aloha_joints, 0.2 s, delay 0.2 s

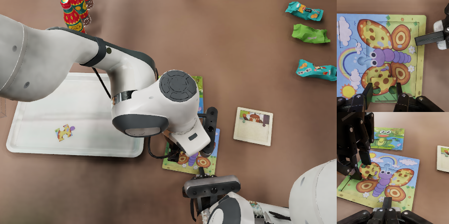R joints 72 24 9 -140 -95 129 157, 216 -85 20, 76 11 -64, 14 -99 -1, 0. L joints -32 38 -31 -112 30 141 16, 288 -14 25, -1 0 -100, -99 12 1, 40. Camera 8 -14 861, 42 3 -91, 4 -100 -1
[-0.561, 0.655, -0.544, -1.955, 0.529, 2.466, 0.271, 0.46, 1.252, 0.417, 0.159, -2.446, -1.653, 2.243, 2.739, 0.00]

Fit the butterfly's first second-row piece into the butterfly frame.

[-0.553, 0.665, -0.545, -1.942, 0.537, 2.465, 0.296, 0.00, 1.257, 0.465, 0.158, -2.431, -1.654, 2.235, 2.767, 0.00]
